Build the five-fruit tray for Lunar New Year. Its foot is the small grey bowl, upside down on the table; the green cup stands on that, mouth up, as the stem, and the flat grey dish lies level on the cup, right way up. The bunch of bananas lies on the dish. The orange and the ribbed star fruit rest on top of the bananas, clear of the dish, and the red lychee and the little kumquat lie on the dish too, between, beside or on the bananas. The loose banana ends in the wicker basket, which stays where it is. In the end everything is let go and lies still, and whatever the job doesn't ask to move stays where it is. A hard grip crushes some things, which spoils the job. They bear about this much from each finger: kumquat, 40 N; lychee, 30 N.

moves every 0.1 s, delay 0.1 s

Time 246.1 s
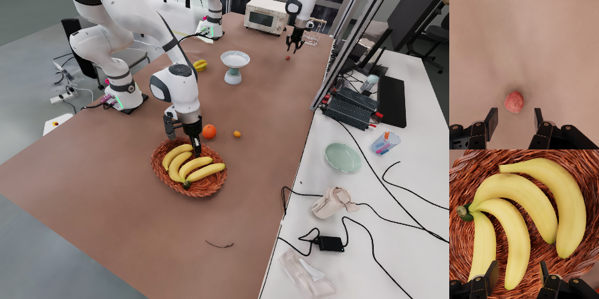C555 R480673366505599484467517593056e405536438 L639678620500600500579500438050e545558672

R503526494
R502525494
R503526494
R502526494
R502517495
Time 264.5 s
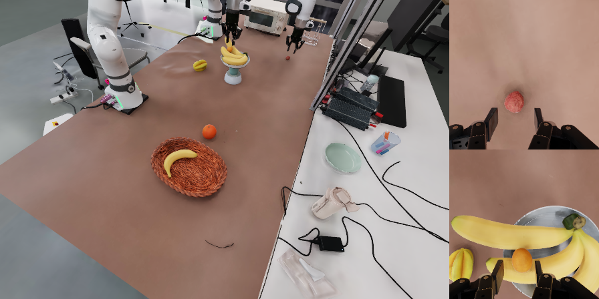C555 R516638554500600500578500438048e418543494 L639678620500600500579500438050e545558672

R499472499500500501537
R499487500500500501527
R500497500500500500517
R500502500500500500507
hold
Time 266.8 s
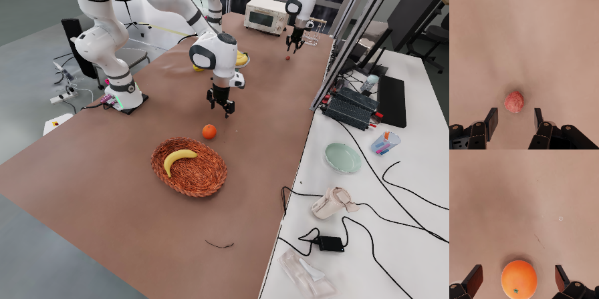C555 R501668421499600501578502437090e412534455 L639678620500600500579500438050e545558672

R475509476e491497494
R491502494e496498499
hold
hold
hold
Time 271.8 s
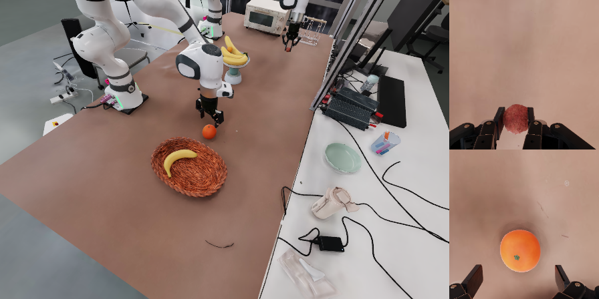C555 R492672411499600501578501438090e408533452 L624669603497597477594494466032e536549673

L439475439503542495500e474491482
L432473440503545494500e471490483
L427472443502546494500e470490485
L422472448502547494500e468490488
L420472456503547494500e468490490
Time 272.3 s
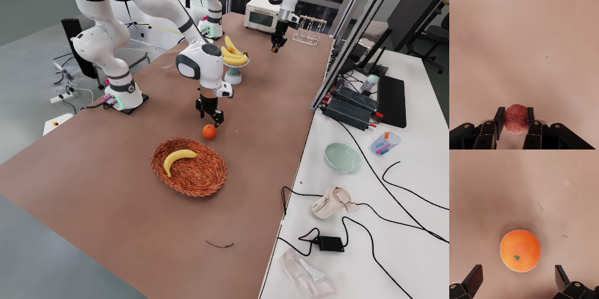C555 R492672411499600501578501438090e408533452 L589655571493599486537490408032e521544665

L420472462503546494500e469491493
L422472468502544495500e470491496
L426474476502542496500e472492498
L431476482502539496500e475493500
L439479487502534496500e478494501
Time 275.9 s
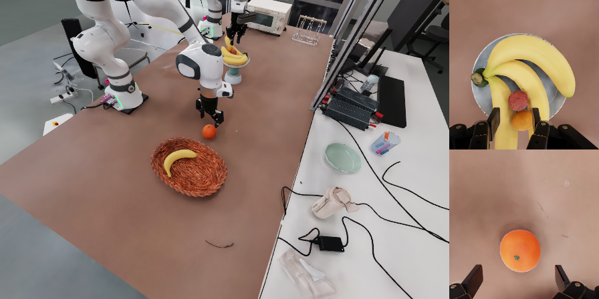C555 R492672411499600501578501438090e408533452 L523634547500600499419499441050e497537661

L500452501501500500535
L500453500500500500525
L500452500500500500515
L500459501501500500505
L500466500
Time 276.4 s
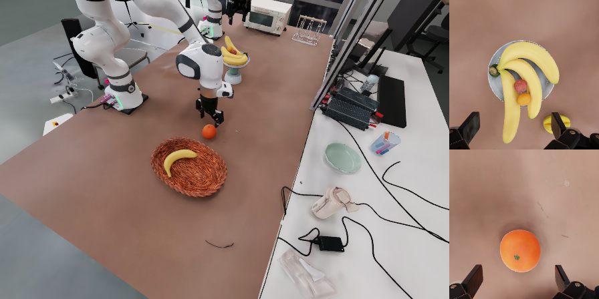C555 R492672411499600501578501438090e408533452 L523609547500600499420499441089e496535665

L500484499
L500496499
L500503500
hold
hold
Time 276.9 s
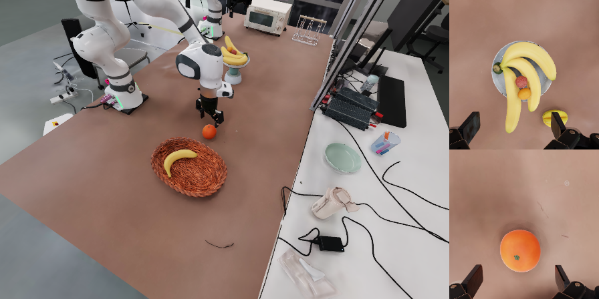C555 R492672411499600501578501438090e408533452 L523603547500600500419500441089e496536664

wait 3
L498503499500502500500e499500501
L491512498500507500500e498500500
L482526496500514500500e495499500
L472539495499520500500e493499500
L465547497499525500500e491499500
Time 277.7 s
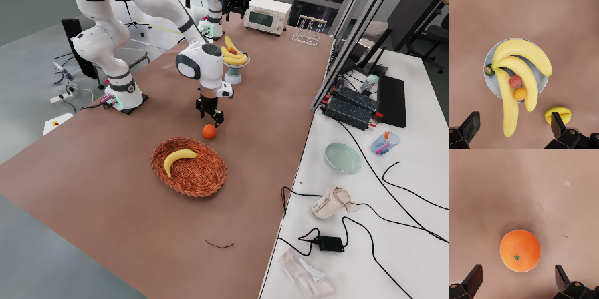C555 R492672411499600501578501438090e408533452 L517610546500600500411500454089e495536664

L460553501500529500500e489499500
L455557507500532500500e488499500
L453559511499534500500e488499501
L454560518499535500500e488499502
L456557524499534500500e488498502
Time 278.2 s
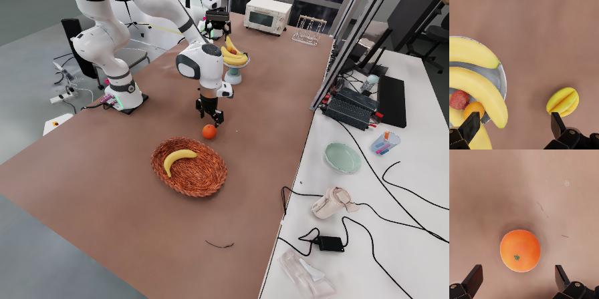C555 R492672411499600501578501438090e408533452 L494639549500600501401500511089e489535663

L458553527499533500500e488499503
L463548529499531500500e489499502
L470540529500527500500e491499502
L477531526500522500500e493499502
L485522519500516500500e495499502
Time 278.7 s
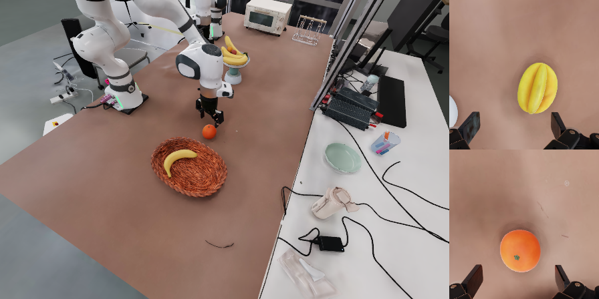C555 R492672411499600501578501438090e408533452 L473665563500600501422500563089e483535664

L492513511499509500500e497499501
L498504503500503500500e499500501
hold
L501498499
hold
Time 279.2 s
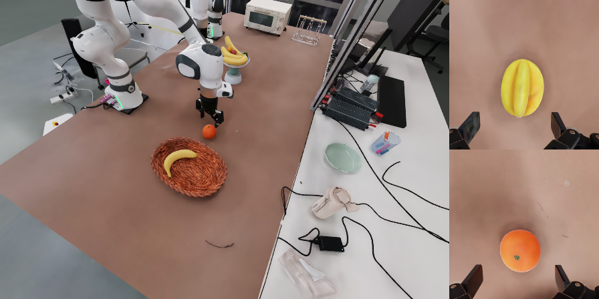C555 R492672411499600501578501438090e408533452 L470669567500600500430500572089e482535664

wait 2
L494501497500506500500
L487503495500512500500
L487514495500510500500
L492523496500506500500
L499528497499503501500
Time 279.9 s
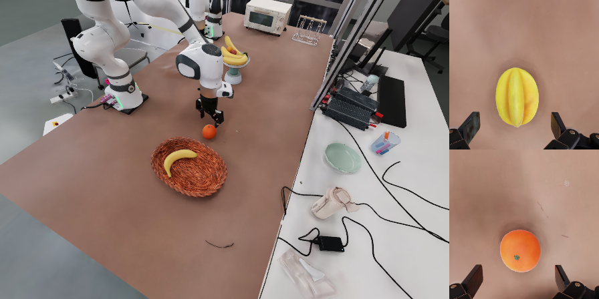C555 R492672411499600501578501438090e408533452 L466672566500600501440500580089e481537661

L499527497
L500525499
L499525499
L499517499
L499509498
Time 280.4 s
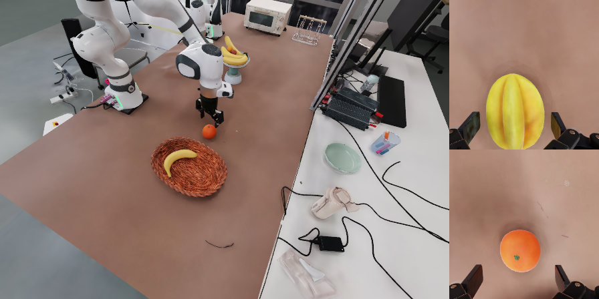C555 R492672411499600501578501438090e408533452 L466686566500600500441500581089e480542654

L499501499500500500461
L500500499500500500461
L500500500500500500465
L500500500500500500476
L500500500500500500479
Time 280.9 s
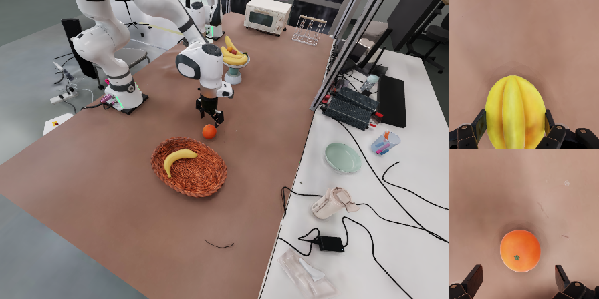C555 R492672411499600501578501438090e408533452 L466687565499600500441500581071e480542653

L500500500500500500479
L500490500500500500479
L500479500
L502465499
L505460498
L509469496
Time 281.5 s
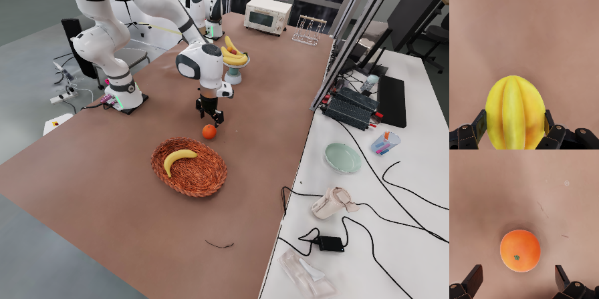C555 R492672411499600501578501438090e408533452 L466677565500600500441500581071e481539657

L511477494
L506490496
L501496498
L498500501
hold
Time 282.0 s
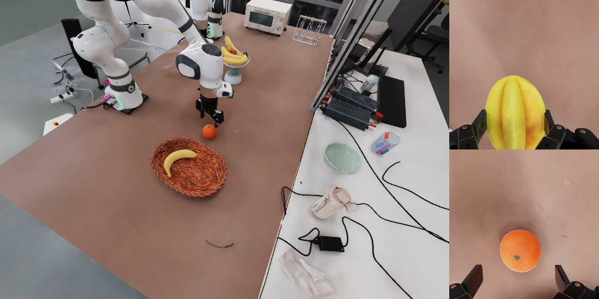C555 R492672411499600501578501438090e408533452 L470669563500600500441500581071e483537661

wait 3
L504494494500497500490e501501499
L516480480500489500490e505502497
L534461463501479499490e510503494
L551444454501471499490e514505491
L559435455501468500490e516506490
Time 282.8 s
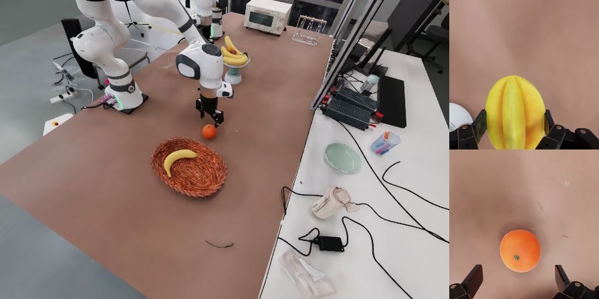C555 R492672411499600501578501438090e408533452 L479658553500600499424500565071e485537660

L561433464501468500490e517506491
L557437475502470500490e516507491
L546449484502476500490e513506492
L527469492501485500490e507504495
L509491497500494500490e502502498
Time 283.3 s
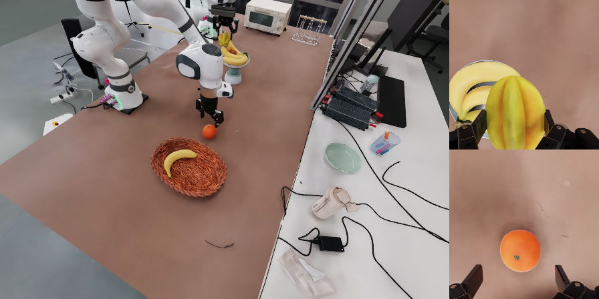C555 R492672411499600501578501438090e408533452 L508627539500600500402500520071e493539657

L499502500
L499503500
hold
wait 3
L510501494
L519503488500501499490
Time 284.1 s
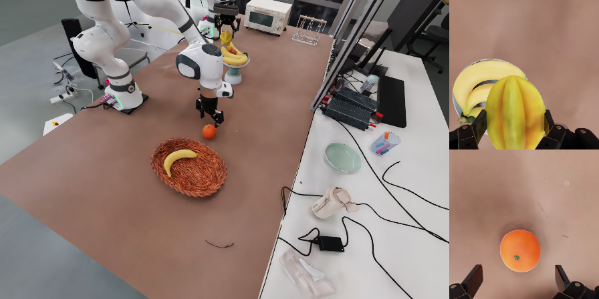C555 R492672411499600501578501438090e408533452 L509626538500600500401500517071e493540656

L524508485
L521512486
L513518490
L509523494501501500490
L503528497
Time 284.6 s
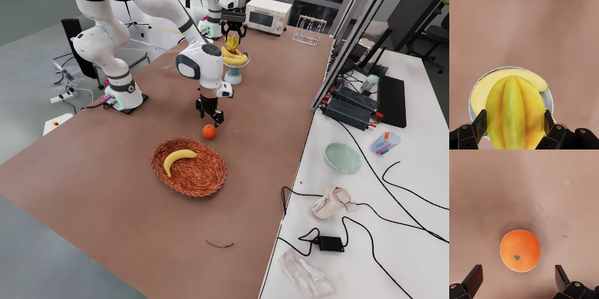C555 R492672411499600501578501438090e408533452 L519632533501600500402501517071e496545650

L501527498
L500518500
L500509500
L500503501
L500503501
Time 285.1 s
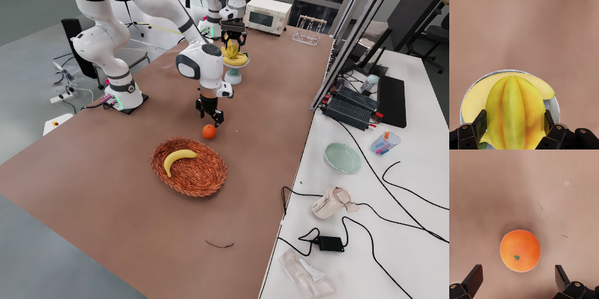C555 R492672411499600501578501438090e408533452 L519641532501600500402501518071e497548648

L500503501500500500516
L500502501500500500516
L500502501500500500516
L500500500500500500507
L500489500
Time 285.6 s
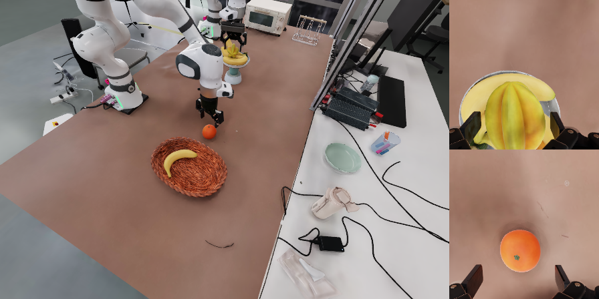C555 R492672411499600501578501438090e408533452 L519642532501600500402501518087e497547648

L500479500
L500465501
L499461501
L500467500
L500474500
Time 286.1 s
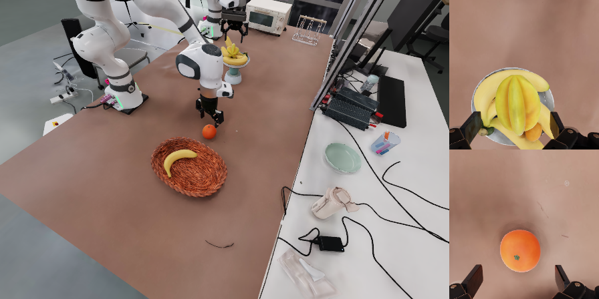C555 R492672411499600501578501438090e408533452 L519627532501600500402501518087e497546650

L500489500
L500497500
hold
hold
hold
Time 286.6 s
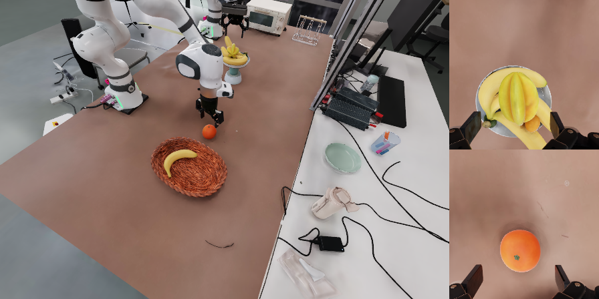C555 R492672411499600501578501438090e408533452 L519623533501600500402500518087e497545651

hold
L508499504500499500500e503498502
L529495517500495500500e508491512
L557490537500490501500e515481527
L578486560500485501500e517472543
L584487579499482501500e514469554
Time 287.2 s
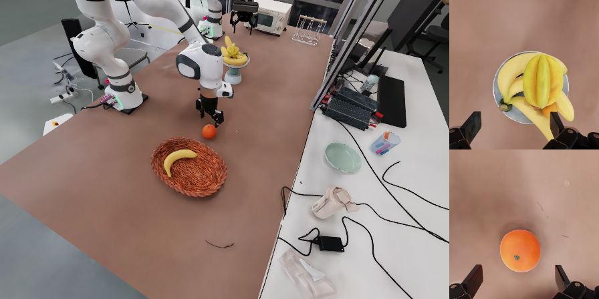C555 R492672411499600501578501438090e408533452 L536620543500600501400500507087e500541658

L581491594499480500500e506469562
L573495606499479500500e497472566
L560499612500479500500e487477564
L544504610500479500500e478482558
L528508601500481499500e471488550
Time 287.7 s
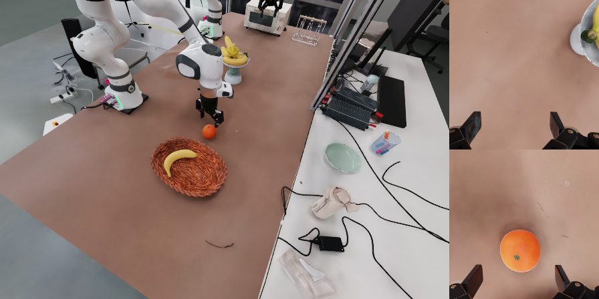C555 R492672411499600501578501438090e408533452 L575616596499600501405499468087e501528687

L515509584499485499500e470493540
L507509563500489499500e474496528
L501506536500493500500e484499514
L499503511e494500504
hold
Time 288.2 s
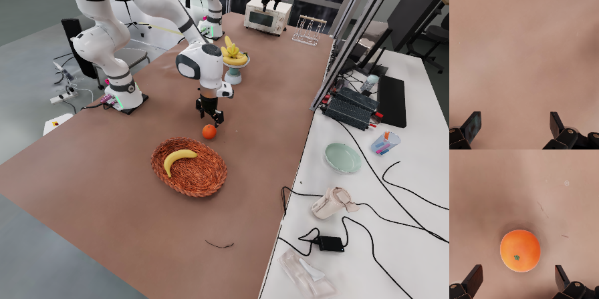C555 R492672411499600501578501438090e408533452 L581619630499600500414499448087e489525703

hold
hold
hold
R500511501
R499521503499500499500
R500530502
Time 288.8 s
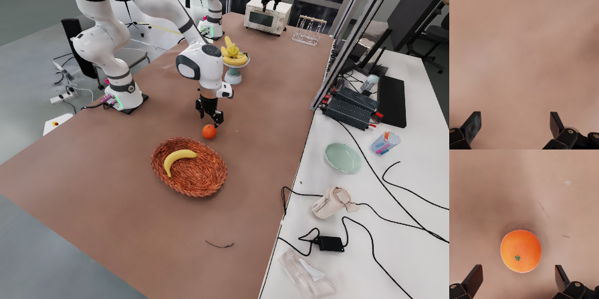C555 R491674412499600501578501438090e409534452 L581619630500600500415500448087e489525703

R500530501
R501526499
R502526498
R502518498
R502510498
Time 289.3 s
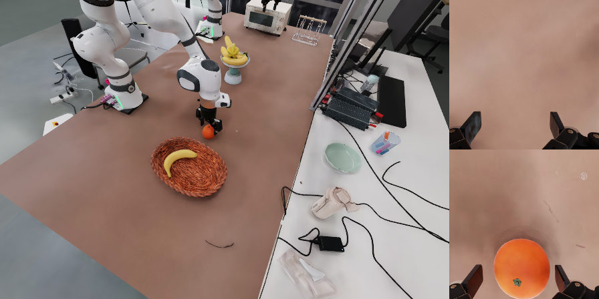C555 R491688413500600500578500438090e416539449 L581619630500600500415500448087e489525703

R501501498499500500461
R500500499499500500461
R500500499500500500465
R500499500500500500475
R500500500500500500482
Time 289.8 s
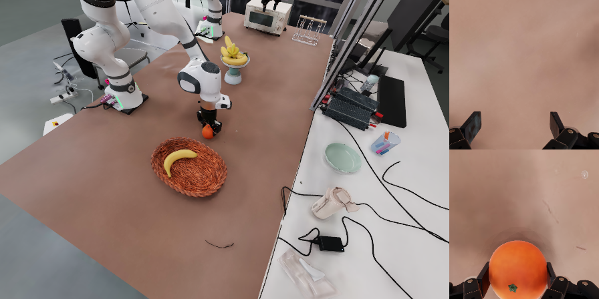C555 R492689412500600500578499438068e417539448 L581619630500600500415500448087e489525703

R500500500500500500482
R500482500500500500482
R500465500
R499452500
R497455501
R498478501
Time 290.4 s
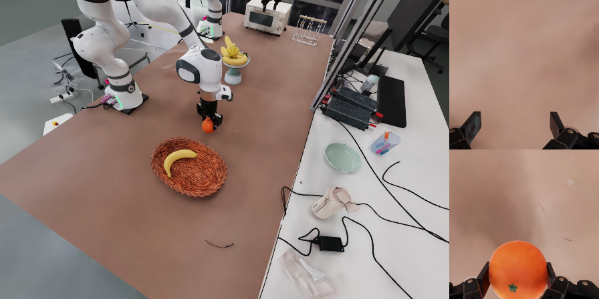C555 R492675412501600499578499438068e410534451 L581619630500600500415500448087e489525703

R499495500
R500504500
R501502499
hold
hold
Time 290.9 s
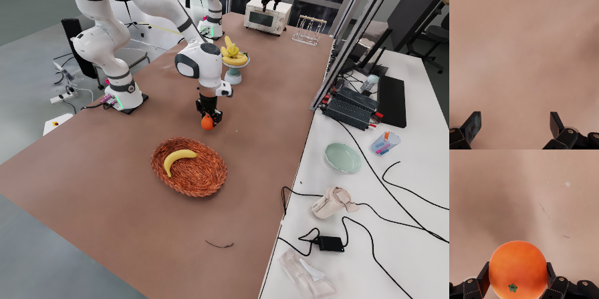C555 R491671412500600500578500438068e408533453 L581619630500600500415500448087e489525703

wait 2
R504498503e502501501
R516495511500501500490e505502503
R532489523500502501490e511504506
R547485537500504501490e518507508
R557481549500505501490e522510512
R561476562500505500490e523511516
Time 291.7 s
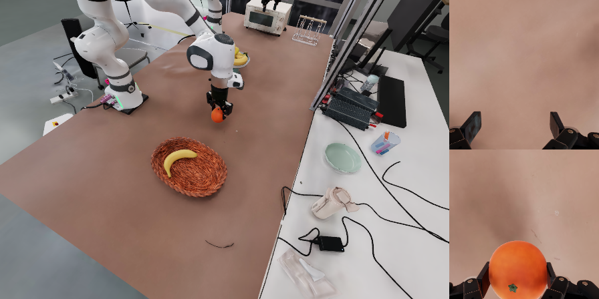C555 R506666424501600500576499435068e412535456 L581619630500600500415500448087e489525703

R561472577500505501490e524512521
R558469590500506501490e525514525
R552468600500506501490e525516529
R542466607500506501490e522517532
R529465611499506501490e519517535
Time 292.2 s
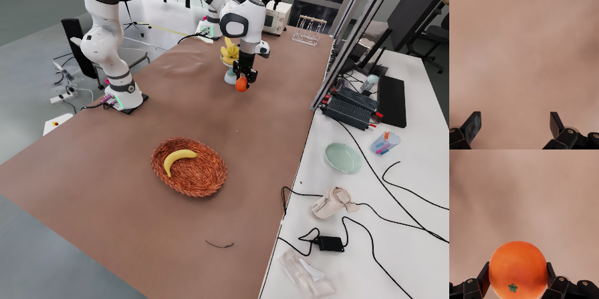C555 R535650471501600500570500428068e423541469 L581619630500600500415500448087e489525703

R518465612499506501490e515517536
R507468607499506501490e512517536
R498472596499506501490e509517533
R492475583500505501490e506515530
R489479567500504500490e503512524
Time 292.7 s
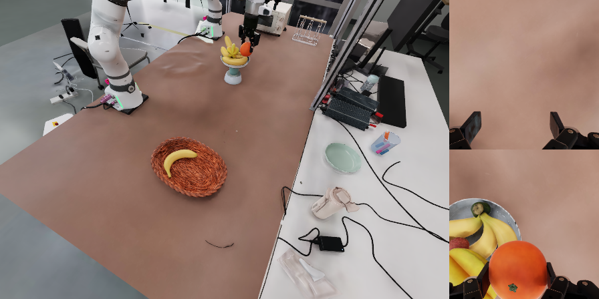C555 R538633528500600500562500422068e428548486 L581619630500600500415500448087e489525703

R490485547500503500490e502509518
R494493525e501506511
R499499507e503505504
R502502499
R501501499
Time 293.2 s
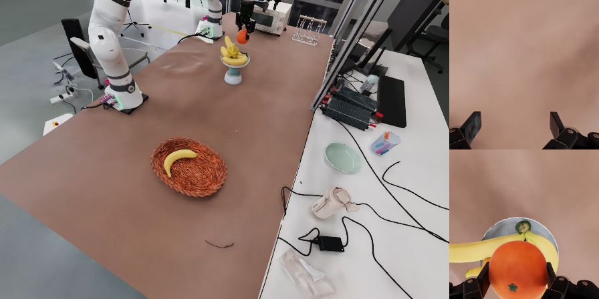C555 R534627545500600500560500420068e428551493 L581619630500600500415500448087e489525703

hold
hold
hold
hold
hold
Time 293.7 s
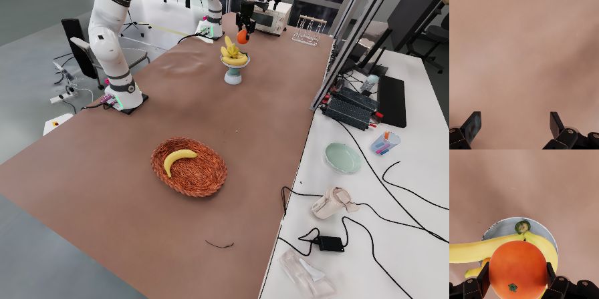C555 R534627545500600500560500420068e429552494 L581619630500600500415500448087e489525703

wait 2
R502510501499501501490
R504520503
R505528504
R503527503
R500523500
R499523500
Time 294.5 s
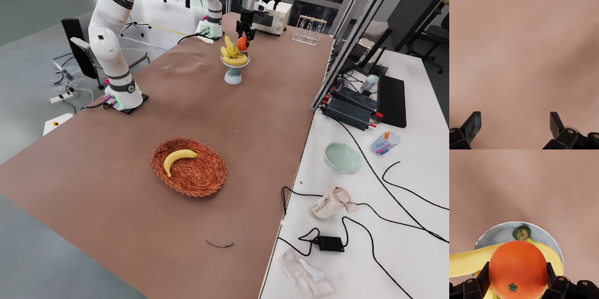C555 R536638546499600499559500419068e431555495 L581619630500600500415500448087e489525703

R500517500
R500510500
R500503500
hold
R500501500500500499518
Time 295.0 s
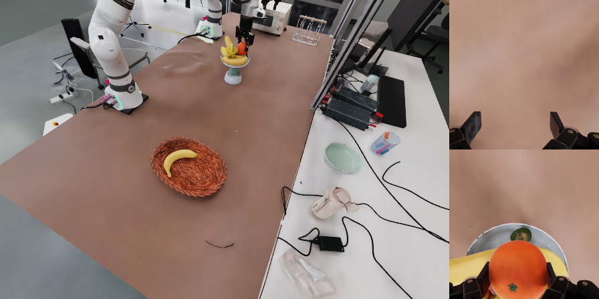C555 R535644546499600499559500419068e432556495 L581619630500600500415500448087e489525703

R500500500500500499518
R499499500500500500518
R499499500500500500509
R500489500
R501479500
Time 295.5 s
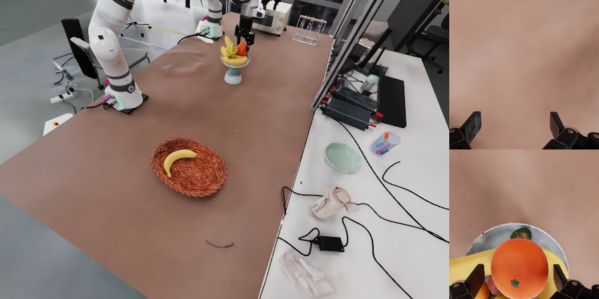C555 R535644546499600499559500419086e431555495 L581619630500600500415500448087e489525703

R500466500
R499461500
R500466500
R500473500
R500488500
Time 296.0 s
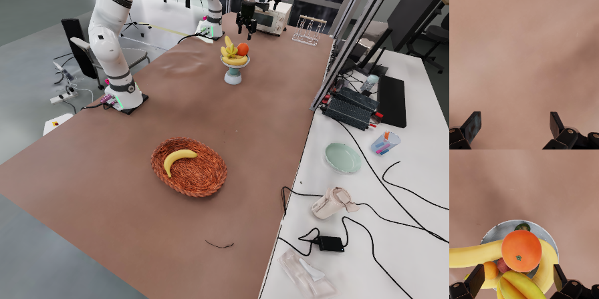C555 R536627546500600500559500419086e430553494 L581619630500600500415500448087e489525703

R500498500
R501503500
R501501501
hold
hold
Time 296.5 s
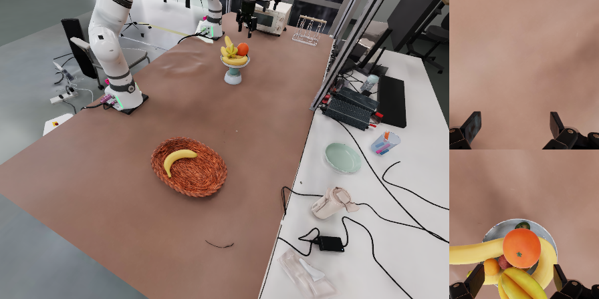C555 R535625546499600499559500419086e430554494 L581619630500600500415500448087e489525703

hold
hold
hold
hold
hold
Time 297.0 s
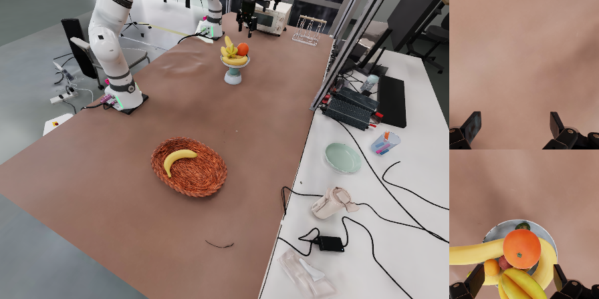C555 R536625546499600499559500419086e430554495 L581619630500600500415500448087e489525703

hold
hold
hold
hold
hold
